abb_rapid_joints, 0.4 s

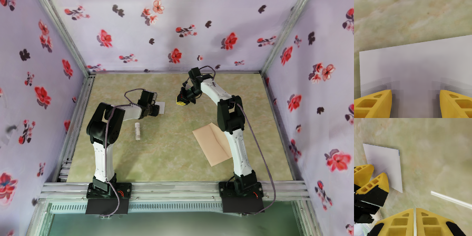R joints 21 141 121 -53 -37 29, 464 -21 64, 0 64 -76, -5 -76 -64, 0. L joints -22 118 67 -1 -6 -7, 458 134 14, 60 -13 -79, -22 -97 -1, 43. Camera -175 -1 960, 51 -1 -86, -1 -100 0
T_ROB_R: MoveAbsJ [21.2,140.7,120.9,-53.2,-36.9,28.9], vmax, fine, tool0;
T_ROB_R: g_MoveTo 0.0;
T_ROB_L: MoveAbsJ [-22.0,117.9,66.7,-1.3,-5.7,-7.4], vmax, fine, tool0;
T_ROB_L: g_MoveTo 43.3;

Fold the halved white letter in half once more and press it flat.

T_ROB_L: MoveAbsJ [-31.2,113.7,59.2,-5.5,-10.0,-15.0], vmax, fine, tool0;
T_ROB_L: g_MoveTo 44.1;
